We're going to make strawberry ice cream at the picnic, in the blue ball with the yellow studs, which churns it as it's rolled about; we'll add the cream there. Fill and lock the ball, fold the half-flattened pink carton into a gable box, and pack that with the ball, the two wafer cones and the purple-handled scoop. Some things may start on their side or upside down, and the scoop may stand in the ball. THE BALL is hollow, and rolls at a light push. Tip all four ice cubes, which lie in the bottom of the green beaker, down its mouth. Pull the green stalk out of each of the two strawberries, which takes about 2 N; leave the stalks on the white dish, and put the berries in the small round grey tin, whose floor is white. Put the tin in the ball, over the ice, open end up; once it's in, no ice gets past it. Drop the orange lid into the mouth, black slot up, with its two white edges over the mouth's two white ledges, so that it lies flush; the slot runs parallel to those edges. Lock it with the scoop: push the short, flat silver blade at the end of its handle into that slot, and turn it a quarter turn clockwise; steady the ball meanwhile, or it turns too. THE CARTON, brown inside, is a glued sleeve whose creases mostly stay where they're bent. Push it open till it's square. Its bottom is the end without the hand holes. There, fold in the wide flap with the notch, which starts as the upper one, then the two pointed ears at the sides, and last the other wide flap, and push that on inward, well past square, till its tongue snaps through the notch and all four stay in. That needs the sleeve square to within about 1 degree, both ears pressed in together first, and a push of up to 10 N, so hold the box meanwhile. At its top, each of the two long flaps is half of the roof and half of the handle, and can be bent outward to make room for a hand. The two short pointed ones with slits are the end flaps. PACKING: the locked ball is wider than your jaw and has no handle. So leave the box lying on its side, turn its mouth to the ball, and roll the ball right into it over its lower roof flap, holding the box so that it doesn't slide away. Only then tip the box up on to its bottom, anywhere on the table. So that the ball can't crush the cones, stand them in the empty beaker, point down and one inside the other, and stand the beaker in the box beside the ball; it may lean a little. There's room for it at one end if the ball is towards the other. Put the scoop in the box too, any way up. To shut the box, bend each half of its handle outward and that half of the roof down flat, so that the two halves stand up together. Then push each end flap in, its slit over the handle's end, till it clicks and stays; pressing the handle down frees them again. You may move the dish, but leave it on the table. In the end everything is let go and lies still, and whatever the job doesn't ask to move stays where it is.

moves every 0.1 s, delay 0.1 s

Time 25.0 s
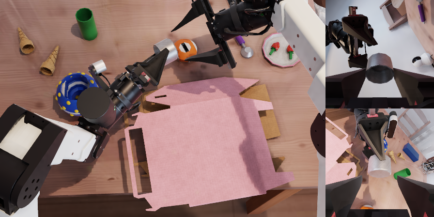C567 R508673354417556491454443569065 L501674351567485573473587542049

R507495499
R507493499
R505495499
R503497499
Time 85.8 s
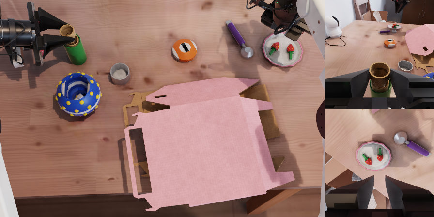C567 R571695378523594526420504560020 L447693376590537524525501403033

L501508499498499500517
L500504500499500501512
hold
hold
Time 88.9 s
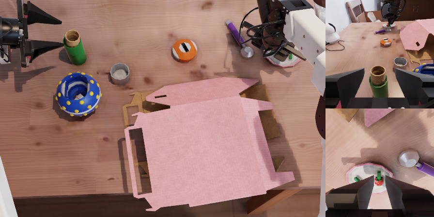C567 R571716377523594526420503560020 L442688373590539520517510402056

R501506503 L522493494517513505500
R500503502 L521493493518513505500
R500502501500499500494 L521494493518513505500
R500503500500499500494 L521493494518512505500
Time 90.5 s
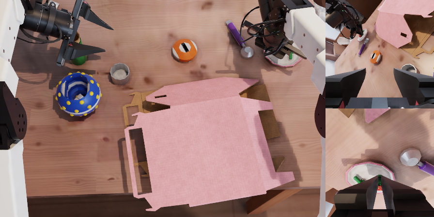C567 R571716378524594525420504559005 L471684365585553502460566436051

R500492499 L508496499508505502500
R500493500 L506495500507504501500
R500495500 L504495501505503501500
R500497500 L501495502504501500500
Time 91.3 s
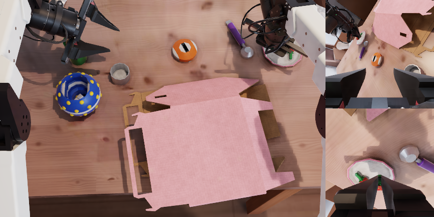C567 R571714378524594525420504559005 L473683364584555500456569443051

R500498500 L500496501
L500496501
L500496502
L500496502
L500496502
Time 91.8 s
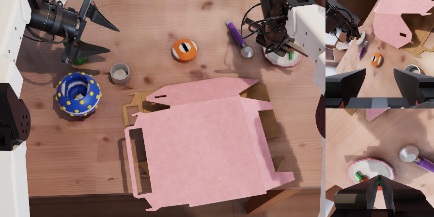C567 R571714378524594526420504559005 L473683364584555500456569443051

L500496502
L500496502
L501496501
L501497501
L500497502
L500496502
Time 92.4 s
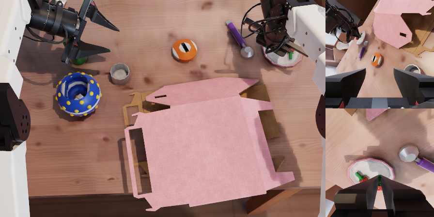C567 R571714378524594526420504559005 L473683364584555500456569443051

L501496501
L500497501
L500497501
L501496501
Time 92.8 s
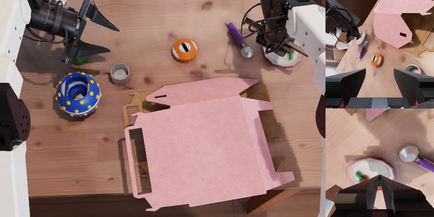C567 R571714378523594526420504559005 L473683364584555501456569443051

L501496502
L500496502
L500496501
L500497501
L500496501
L500496502
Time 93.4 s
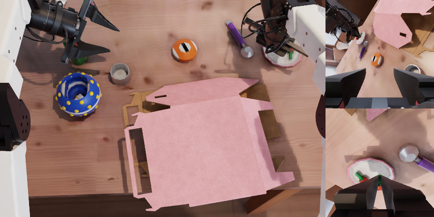C567 R571714378523594526420504559005 L473683364584555501456569443051

L500496502
L501496501
L500497501
L500497501
L500496501
L501497501
L500497501
R486495496503495500500 L507496499506504501500
R473490492506490499500 L514495498511508503500
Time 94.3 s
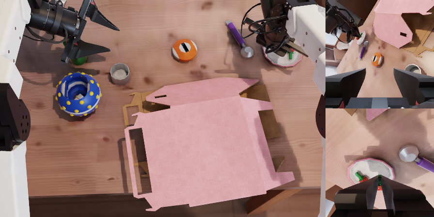C567 R571713377523594526419504559005 L474683364584555501455569444051

R468488494508488499500 L515494497512508503500
R468487496509488498500 L515493498514509503495
R469488494509488498500 L514493499515509503495
R473488495508489498500 L513494499513508503500
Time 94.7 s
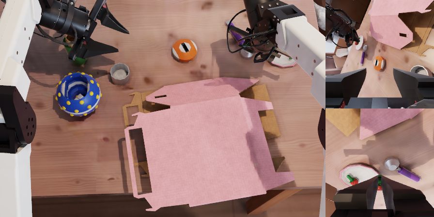C567 R561710374519592535413500549005 L479682363582558499448573455049

R471487496508488498500 L514493498513509503500
R470487494508488497500 L515494498514509504500
R471488494508489497500 L514494498513509503500
R470488494508488498500 L515493499514509503500
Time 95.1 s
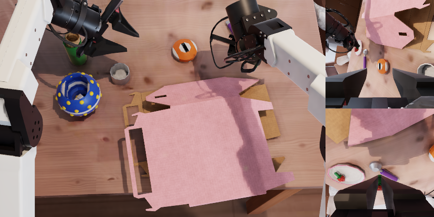C567 R548705370514587547406497533005 L485681361578562498439575474046

R470487494509488498500 L515493499515509503500
R472487495508489498500 L514494499514508503500
R470486495509489498500 L514493499514509503495
R470486494509488498500 L514494500514509503495
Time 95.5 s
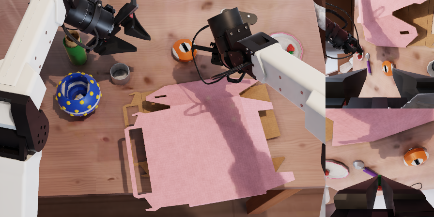C567 R537700366507583556402496518005 L490681360575566498434575491045

R472488494508489498500 L514494500513509502500
R470487494509489498500 L515493499514509502500
R468486493509488498500 L516492499515509503500
R470486494508489498500 L515492500514508503500
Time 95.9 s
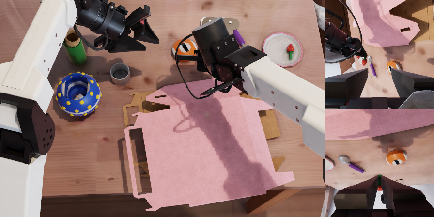C567 R526696363499577563400497503005 L495680358572570499431572508042

R470486494509489498500 L508493502509505501500
R472487494509489498500 L502495503505502500500
R472487494508489499500 L500496503503501499500
R483490498505493499500 L500497503
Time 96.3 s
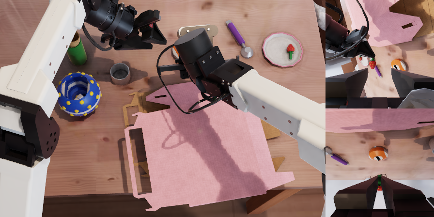C567 R515692359490571569401499487005 L498679358570571501430569518042

R486492498505495499500 L500497502
R485493498505495500500 L500497502
R484492497505494500500 L500498502
R487493498504495500500 L500497503
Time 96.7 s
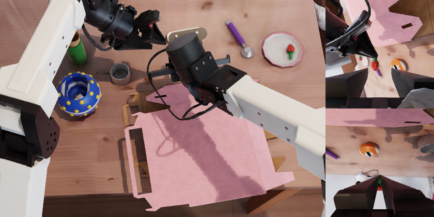C567 R509689357486568572402500480005 L498679358570571501430569518042

R489494498503496500500 L500497503
R490495498503497500500 L500497502
R490495499503497500500 L501497502
R490494500503497500500 L501497502
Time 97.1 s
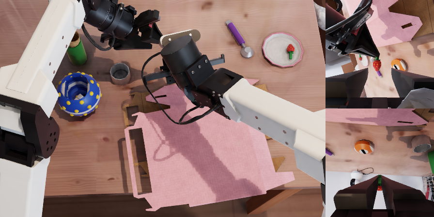C567 R506688356483567572403502475005 L498679358570571501430569518042

R491494500504497500500 L501497502
R493496500503498501500 L501498502
R496498501 L501497503
R498498501 L501496503
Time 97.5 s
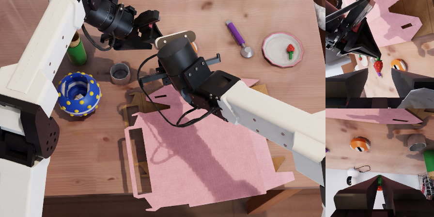C567 R504687355480565573404502473005 L498679358570571501430569518042

R498498501 L501497502
R498498501 L500498502
R498498501 L501498502
R498498501 L501497502
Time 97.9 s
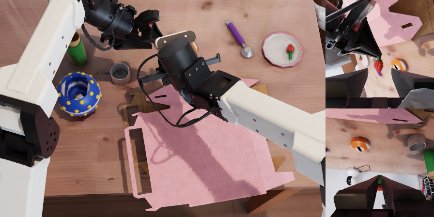C567 R504687356480565573404502473005 L498679358570571501430569519042

R498498501 L501498502
R499498501 L501498502
R499499500 L501498502
L501498502
L501498502
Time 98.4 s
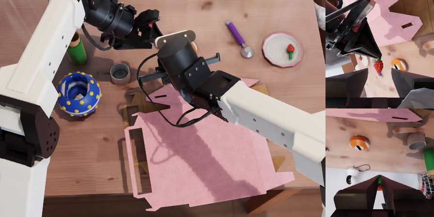C567 R503686356480564574404502472005 L498679358570571501430569519042

L501497502
L501497502
L501498502
L501498502
L501497502
L500497502
L500497502
L500498501
L501498501
L501498501
L501497502
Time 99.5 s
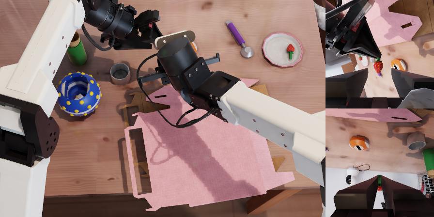C567 R503686356480564574404502472005 L498679358570571501430569519042

L501497502
L501496502
L501497502
L501497501
hold
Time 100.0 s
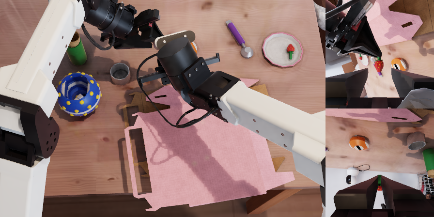C567 R503686356480564574404502472005 L498679358570571501430569519042

hold
L509507502
L517515503
L517515503
L513511503
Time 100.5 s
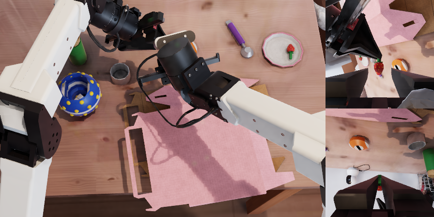C567 R503686356480564574404502472005 L502682358571571501430569520042

L505505503501499500494
L502502503501499500494
L501501502501499500488
L501499502501499500488
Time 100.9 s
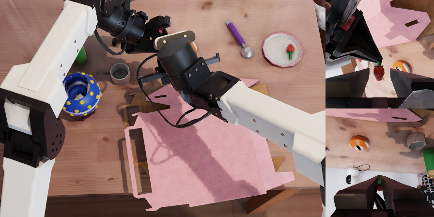C567 R503686356480564574404502472005 L504684359571571501430569519035

L501498502501499500488
L501497502502500500488
L500497502502500500488
L499498502502499500489
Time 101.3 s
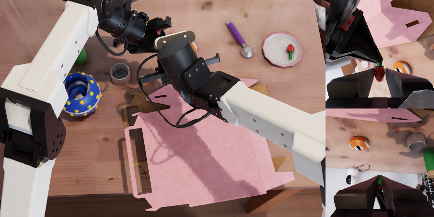C567 R503687356480564574404502472005 L504685358571571501431569519019

L498498503502499501490
L499498503501499501494
L499498502501500501494
R502506497498500498500 L498498505502499500494
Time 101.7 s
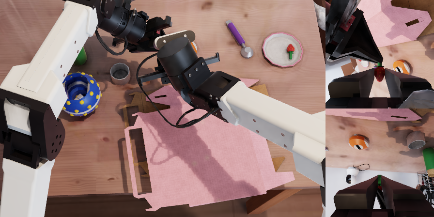C567 R503686356480564574404501472005 L504684359570571502430569520018

R503510493496499497500 L497496508503499499504
R504513491494499496500 L496494511504499499500
R505517489493499495500 L495492514506498499500
R503514491494499496500 L496494510504498499500
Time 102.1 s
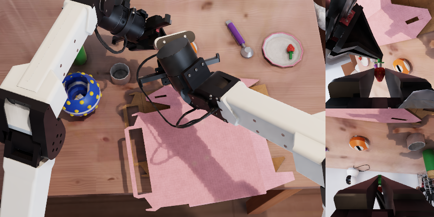C567 R504687355481566573404503472005 L503683360571571503430569520018

R501511493496499498500 L498495507503499500500
R501510494496499498500 L498493507503499500500
R501511493496499498500 L498495507503499500500
R501511493496499498500 L497499507503499500500
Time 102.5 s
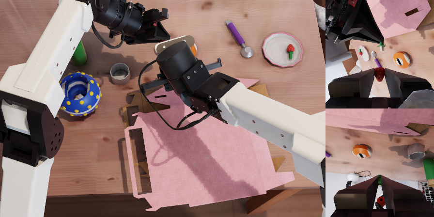C567 R505690352483570570404505471005 L502681363571570507430568522018

R500512493495499498500 L497498507503499500500
R500512493495499498500 L497496508503499499500
R500510494496499499500 L498496507503499499500
R499506496 L499498505
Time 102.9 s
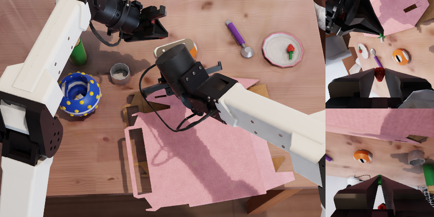C567 R506693351485572567405507471005 L501680364571570509430568523018

R499505497 L500500503
R499504498 L501499502
R498504498 L500499502
R498503498 L500498502
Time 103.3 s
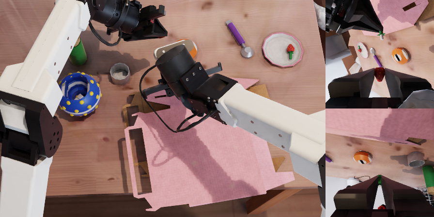C567 R506693350485573567405507470005 L501680365571570510430568523018

R498503498 L500498502
R499503498 L501498502
R499503498 L501498502
R498503499 L500498502
R498503498 L500498502
R499503498 L500498502
R499504498 L500498502
R498504498 L500498502
R498503498 L500498502
R498503499 L501498502
R499503499 L500497502
R499503498 L500497502
R499503499 L500497502
R499503499 L500497502
R499503499 L500497502
R499503498 L500497502
R499503499 L500498502
R499503499 L500498502
R499503499 L501498502
R499503499 L500498502
R513506505497505501500 L494504501502499505500
R527510511495511502500 L489510500502498511500
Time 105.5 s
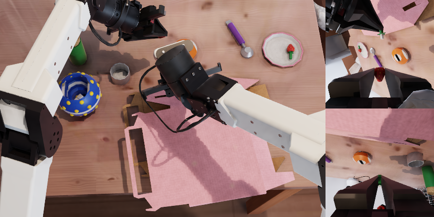C567 R506694350484573566405507470005 L501681365571570510430567523018

R534511514494513502500 L486512499502498514500
R535511514493514502500 L485512497502498514500
R533510513493514502500 L484512498502498514500
R532511512494513502500 L485511499503498513500
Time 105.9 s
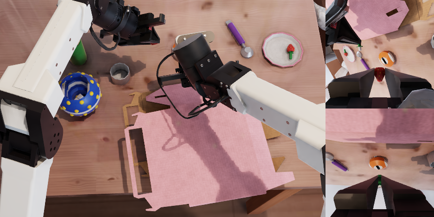C567 R517696355492577563401504484005 L497686364560579511420557521018

R533511512494514502500 L485512498503497514500
R534511513493514502500 L484512498503497514500
R533510513493514502500 L485510500503497513500
R534511512493513501500 L485511501503497513500
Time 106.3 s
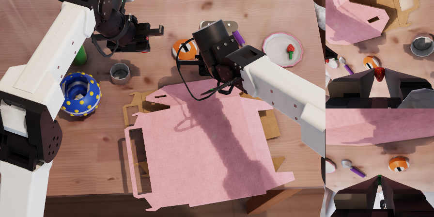C567 R529700361502581558400501502005 L491692362544589513411541519018

R534512511493513502500 L485511500503497514500
R534511511494513502500 L485511500503497514500
R534511512494514502500 L485510500503497514500
R533511512493514502500 L484511500502497514500
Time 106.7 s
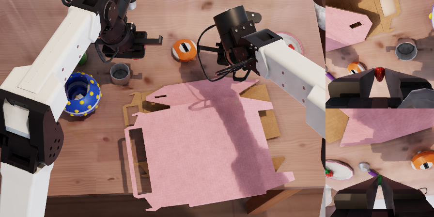C567 R544703368511586550402500521005 L485698361526595515404523517018

R533511511493514501500 L484510500502497513500
R534512510493514501500 L484512500502496513500
R535512510493514502500 L484514499502496514500
R534512510493514502500 L485512500503496514500
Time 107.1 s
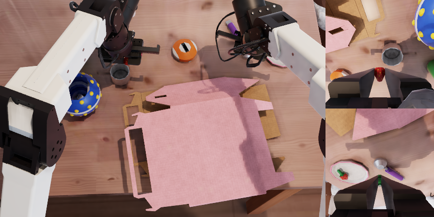C567 R556706374517589542407500538005 L479703360509598516401507515018

R534512510492514502500 L488514501502497511500
R533513509492514502500 L490516501502497509500
R531513507493512501500 L492515501502498507500
R521519503494509501500 L496518502502498504500
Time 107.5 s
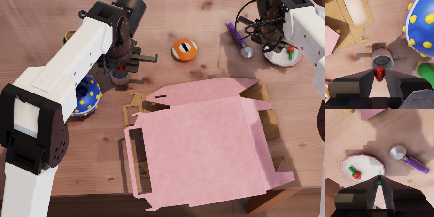C567 R567709379521592533415501552005 L475708359497598517401495513018

R512526501496506501500 L498521504
R505525499497503500500 L500515503501499500514
R503519499 L500505503502499500508
R501510500499500500515 L500489503
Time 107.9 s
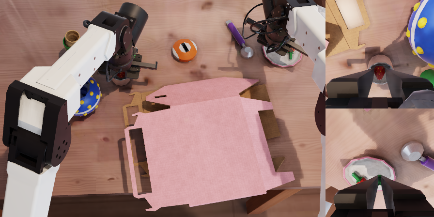C567 R573717380523594527419503559005 L474715359493598517401491512021

R501506499499500500515 L499479502
R501498499499500500510 L499481502
R502491499 L499490500
R502486498 L499497500
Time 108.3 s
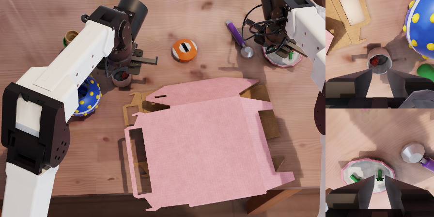C567 R573718381523594527419503559019 L475710360494598519401492512027

R502484497 L499498500
R506483493499493500500 L499497501
R510483490499486500500 L499497501
R513484489500481500500 L499497501
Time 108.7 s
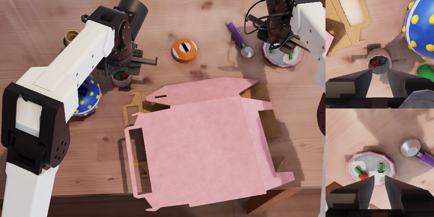C567 R573713380522594527418503558019 L475710359494598518401491512027

R514484491500479499500 L499497501
R512485492500480499500 L499497501
R509487493500482500500 L499497501
R507490494500485500500 L499497501
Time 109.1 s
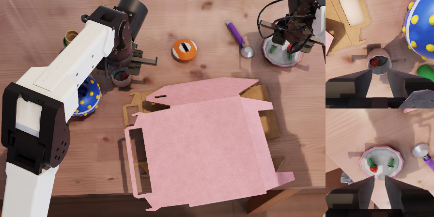C567 R579706376515594531407503535019 L475710359494598518401491512027

R504494497500490500500 L499498501
R503495497500492500500
R503495497500493500500
R505493496500492500500
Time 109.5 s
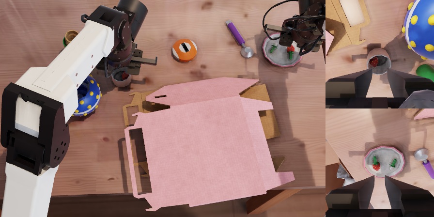C567 R581704375511594532403503524019 L474710359494598518401491512027

R504493496500492500500
R504494496500492501500
R503495496500493501500
R502497497500496501500
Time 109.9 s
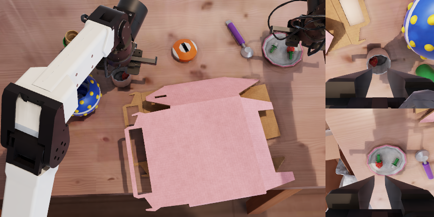C567 R583702374508594534401503516019 L474710359493598519401491511027

R500498498
R499499498
hold
hold
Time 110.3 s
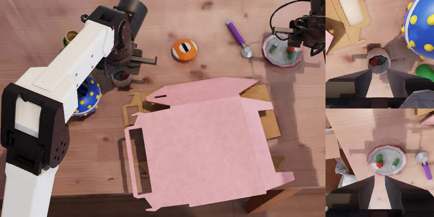C567 R583701374507594534401503514019 L474710359493598519401491511027

hold
R499514499 L508490500499499492500
R499529499 L517480498499499485500
R500525500 L515482498499499486500
R501525504 L517482497499499485504
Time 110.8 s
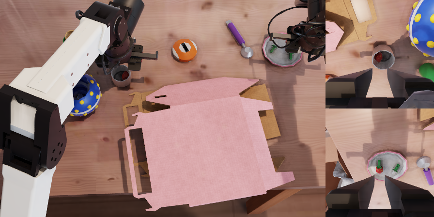C567 R583707372507594533401502513019 L477705360503598519401501510027

R501529505 L519480496498498482500
R501530505 L523474496498498478506
R501523506 L525472497498498476500
R501513506 L525473497498498476505
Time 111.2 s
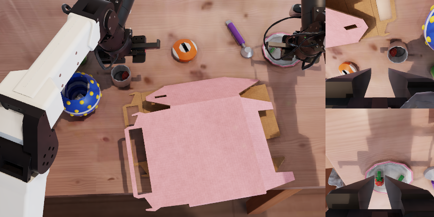C567 R583716373507594533401502513019 L482698359520596519402519507031

R500509504 L525473497498498476500
R500506503 L525472497499498477500
R500504501 L525471497499499477500
R500503501 L517481499500500484500
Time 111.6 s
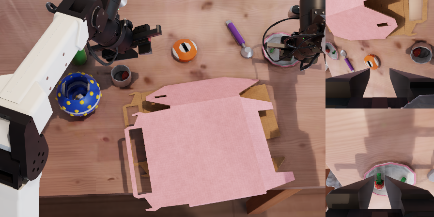C567 R583719375507594534401502513019 L492687358548585519413549503035

R500503501500499500494 L515483500500499486505
R500502501499499500494 L515483499499499486505
R500502500499499500490 L516481499500500485500
R500503499499500500492 L511486499500500489500
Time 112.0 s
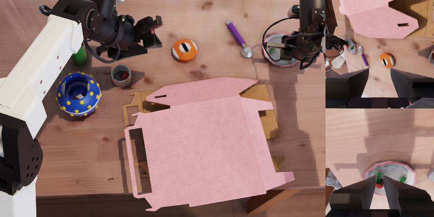C567 R583718375507594535401502513012 L497681357562576520423563501039

R500504498499500500494 L506493500500500495500
R500504498499500500495 L503497501
R500504499499500500495 L502498500
R500504499499500500495 L502499500
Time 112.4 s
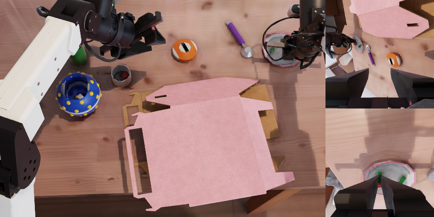C567 R583718375507594535401502512005 L498678357566572521426568500039

R500499498499500500504 L502499500
R500495498 L502499500
R500493498 L502500499
R500493500 L502500499
R500493500 L502500500
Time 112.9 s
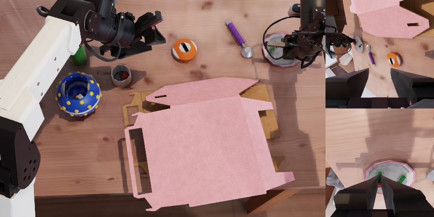C567 R583717375507594534401503512005 L498678357566572521426568500039

R500493499 L502499500
R500492499 L502499500
R500491500 L502499500
R500494500 L502499499
